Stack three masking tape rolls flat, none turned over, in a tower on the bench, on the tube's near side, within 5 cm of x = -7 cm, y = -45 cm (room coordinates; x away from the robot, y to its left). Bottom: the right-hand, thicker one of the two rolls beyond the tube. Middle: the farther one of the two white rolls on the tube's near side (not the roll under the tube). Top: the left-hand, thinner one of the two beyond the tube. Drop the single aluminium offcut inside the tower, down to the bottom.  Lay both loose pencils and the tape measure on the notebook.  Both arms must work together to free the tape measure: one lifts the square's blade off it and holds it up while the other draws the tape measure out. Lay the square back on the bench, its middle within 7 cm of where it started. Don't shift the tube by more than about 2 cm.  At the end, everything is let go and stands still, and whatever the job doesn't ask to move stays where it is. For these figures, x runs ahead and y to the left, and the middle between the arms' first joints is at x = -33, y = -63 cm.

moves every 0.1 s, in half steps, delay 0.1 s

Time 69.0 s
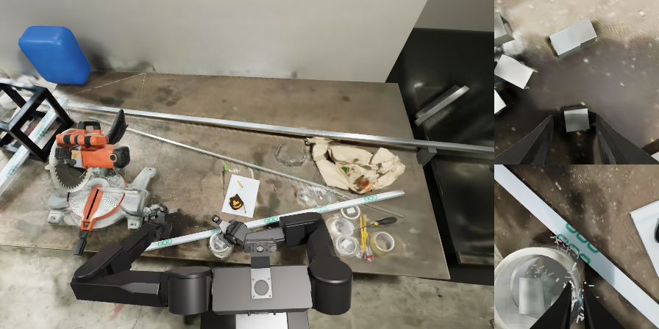C559 R473826357465590525558500582016e563784357 L400844370511591541596500474029e371750298

R498500499502500501510 L503500502501500498472
R497498500 L504500501501500498482
L504500501501500498482
L504502501500500500482
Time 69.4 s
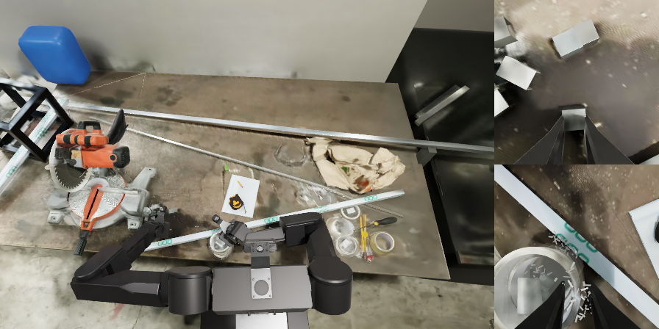C559 R473826357465590526558500581026e563784358 L400844371511590541596500474019e371750298

R497466500 L504502498
R497436500 L506500499
R512408511505504504500 L504500498
R531396525507510507500e515430548 L504500498
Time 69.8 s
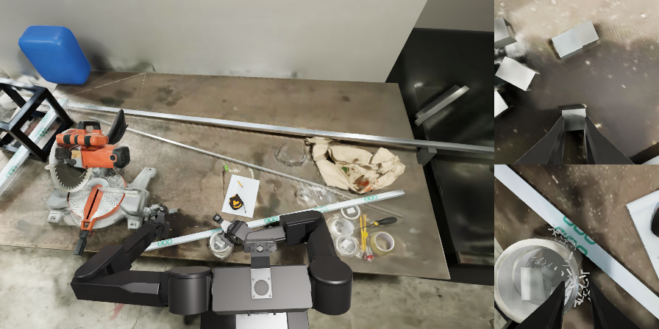C559 R476819357469592525561499579026e566780360 L401844371511590541596500474019e371750298

R565426529507512507500e556436535 L504470498
R599460537506512502500 L504438498
R616490534500516500500 L512396501
R610490532499516502500 L502364504
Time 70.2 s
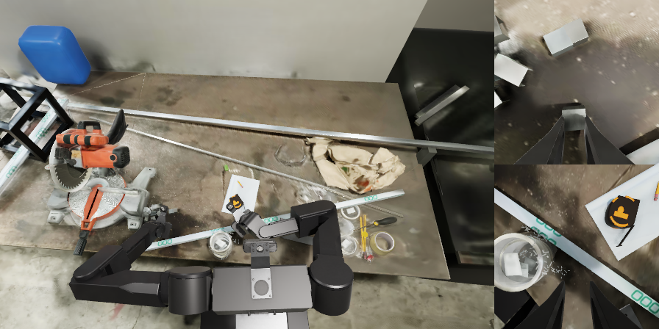C559 R494810365471590531570498571026e579771363 L402839368512592538596499474019e370745296

R607492523500520503500e602470478 L532362501507508500490
R609500509499522502500e598472470 L565378488506514499490
R610504491498518499500 L604414471504524495490
R611504486499522502500 L619434465505530496490
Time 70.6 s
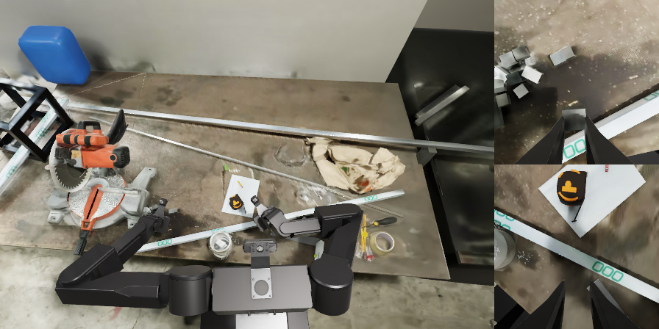C559 R518810370476590536581498559026e601767355 L411818366514591538595499468019e368736293

R609510468498520503500 L620456460504528498490
R608514457496520502500 L630470460504526495490
R603514449497518500500 L640480460502528494490
R599514445499516502500 L650488453499530492490e519584531
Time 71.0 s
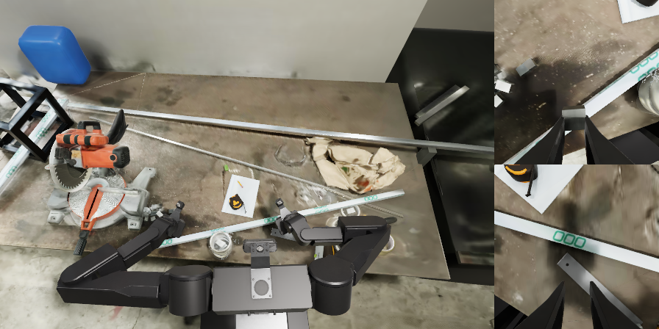C559 R541813365482590540589498546026e620764341 L431813360517591537589503454019e369741295

R600516436496518502500 L643486452500526493490e527594534
R601518432494520501500 L638492449500522490490
R593516432496518502500e571468384 L637500443497526490490
R595518430496518502500e563454385 L632510440496528492490
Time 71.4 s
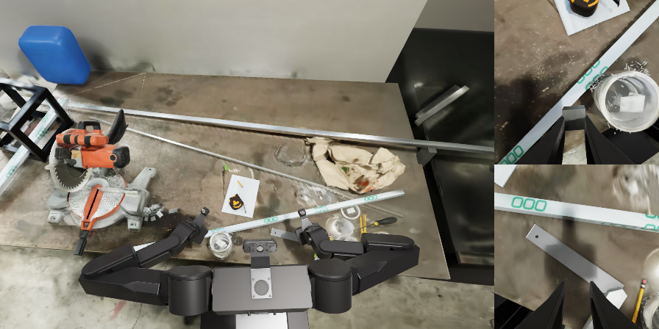C559 R562817354487590542594499533026e636757321 L455812354522591536581503441019e375758304

R599520431497520500500 L598530457497524493490
R600516436498518499500 L562550468497518493490
R597520437497516498505 L516556484497506500490e515534486
R599524441498516496505 L495562487492498504490e506526477
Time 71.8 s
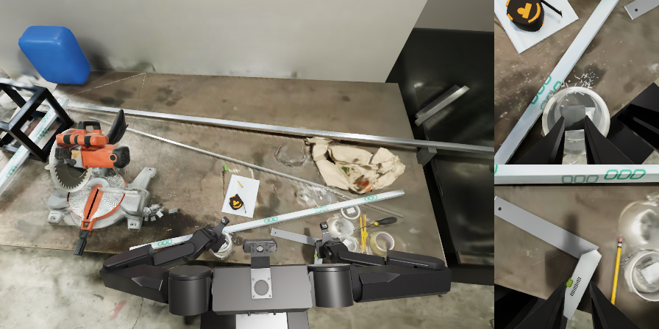C559 R582821341491590543598501520028e646743304 L469819348529590533572502431019e382771309

R594546452497520498500 L500536490494498501490
R596564463496522492500 L496510499
R557576489497514493500 L497502498
R522580504496504495500 L497502498
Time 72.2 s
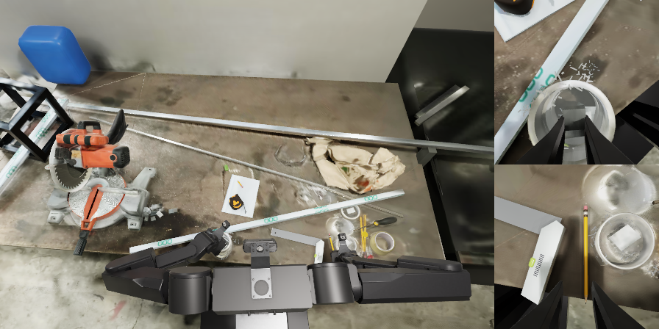C559 R598829334498590543600499508030e648734300 L469823347529591531572500431019e383773308

R497556508 L497502498
R490528500 L497502498
R496508499 L497502498
R498506499 L497502498
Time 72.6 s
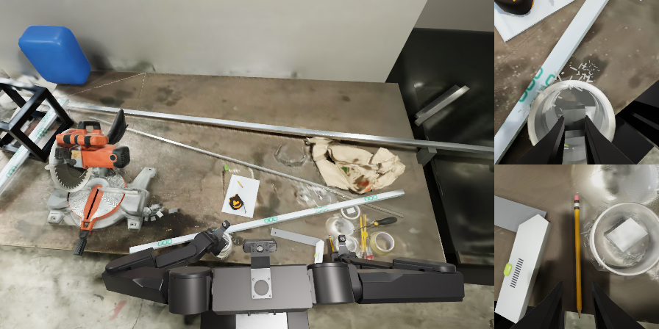C559 R597836335498590543600499507030e647739300 L469823347529591531572500431019e383773307

R500506500 L497502498
R498506499
R500506500
R498506499
R500506500
R498506499
R500506500
R498506499
R498504499
R498504499
R498506499
R498506499
R498506499
R498506499
R498504499
R498504499
R498506499
R498506499
R498504499
R498504499
R498506499
R497510500
R499516502
R498522503
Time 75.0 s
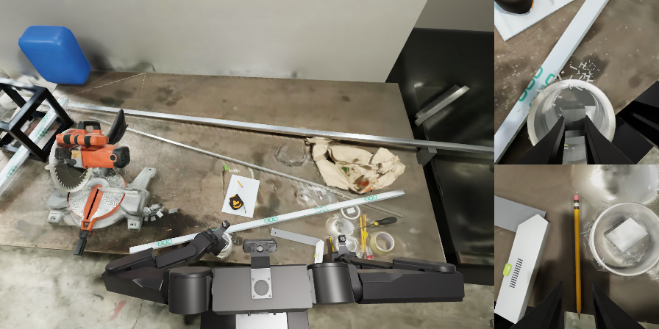C559 R598836336498590543600498507030e647739300 L469823347529591531573500431019e383773307

R495524504502496501500
R490524503
R495524504
R492524504
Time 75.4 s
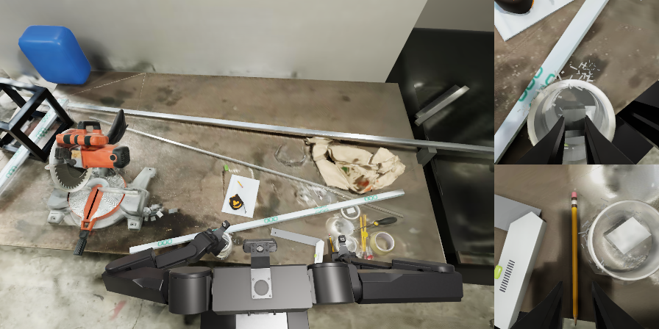C559 R599839336498590543600498509030e647741300 L469823347529591531573500431019e383773307

R488524503
R490522503
R492522504
R492518504
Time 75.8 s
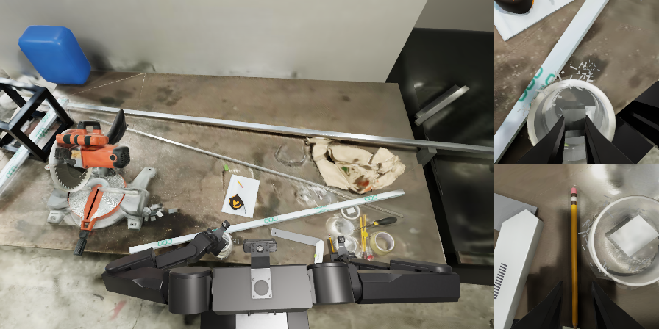C559 R599842337498590543600498509030e646743300 L469823347529591531573500431019e383773307

R489520505
R489520505
R490522507
R490522507
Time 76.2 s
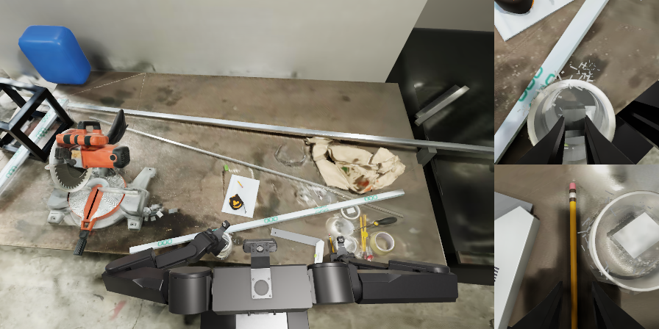C559 R598845337498591542600498509030e646745300 L469823347529591531573500431019e383773307

R491516509
R500500500500500500500
hold
R498500499
R496498499
R496498499
R498500499500500500470 L500500500500500500516
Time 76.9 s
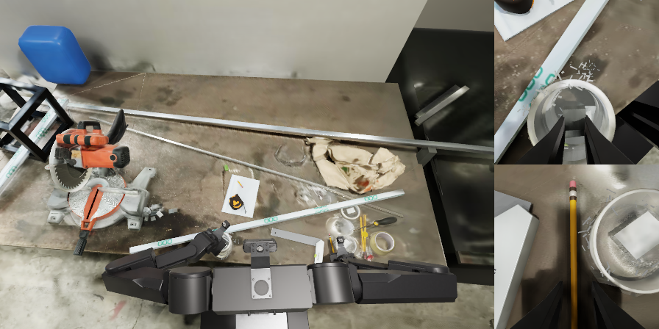C559 R598845337498591542600498509030e646745300 L469823347529591531573500431019e383773307

R497500500500500500470 L500500500500500500516
R496500499499500502485 L500500500500500500514
R496500499
hold
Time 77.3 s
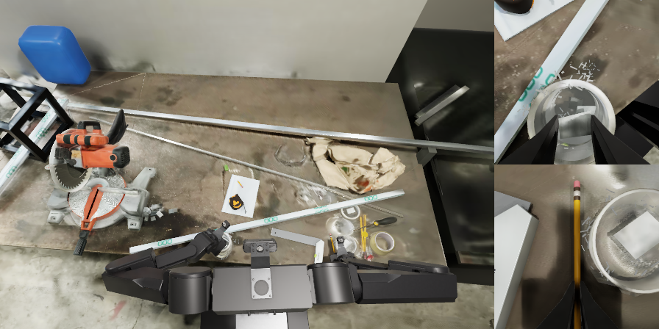C559 R599845337498591542600498509005e646745300 L469823347529591531573500431033e383773307

hold
hold
R497470500 L500472500
R497440500 L500442500
R485404511 L489412509504502495500
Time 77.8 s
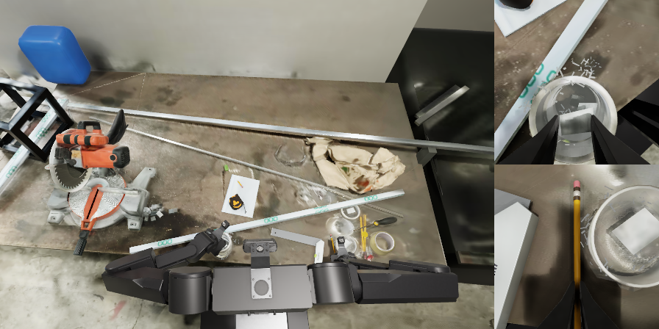C559 R600841335499591540600498508005e647741300 L468822346527592527574499432033e381770307

R470388525505498504496 L469396522509504494500
R429406550508498506496 L419422540512500501500
R406434566506498505496 L401452542509500501500
R373462581508496513496 L380476547507496507500
